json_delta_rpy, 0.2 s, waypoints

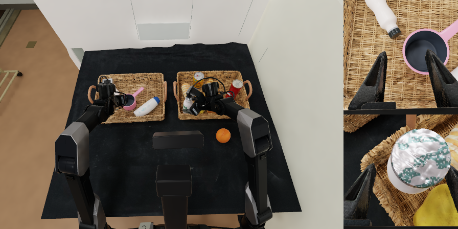R 503 -100 86, 43 57 -70, 80 -60 -1, 84. L 539 265 134, 72 6 -69, 8 -100 0, 50. Camera 50 9 884, 45 -2 -89, -5 -100 -1

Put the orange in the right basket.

{"right": {"position": {"x": -13.7, "y": -17.1, "z": 32.7}, "rotation": {"roll": 0.1, "pitch": -0.5, "yaw": -2.8}, "grip": 0.91}, "left": {"position": {"x": 0.1, "y": 0.1, "z": -0.1}}}
